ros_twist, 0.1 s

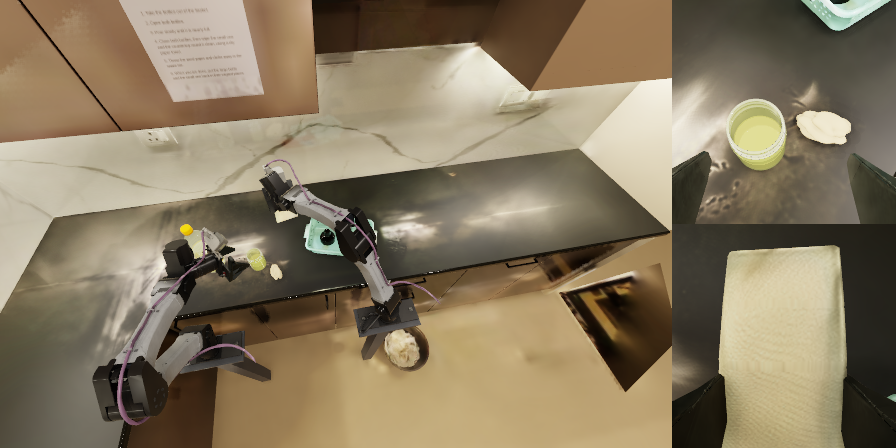R 463 13 169, 75 18 -64, 23 -97 0, 62. L 247 176 168, 53 -77 -35, -82 -57 2, 86. Camera -233 -82 971, 57 -10 -82, -18 -98 0

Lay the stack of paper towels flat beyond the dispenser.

right_twist: {linear: {x: 0.030, y: 0.081, z: -0.067}, angular: {x: 0.02, y: 0.00, z: 0.19}}
right_gripper: {position: 0.021}
left_twist: {linear: {x: 0.000, y: 0.000, z: 0.000}, angular: {x: 0.00, y: 0.00, z: 0.00}}
left_gripper: {position: 0.087}
